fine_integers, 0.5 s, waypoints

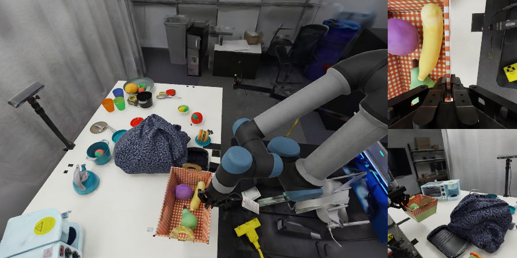R 292 244 193, 22 11 -97, -97 -1 -22, 6. Camera 316 527 910, 8 -68 -73, -99 -12 0
29222,24423,19283,-20765,20316,-1198,559

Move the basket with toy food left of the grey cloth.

26689,28921,8548,-20762,20398,-1170,2
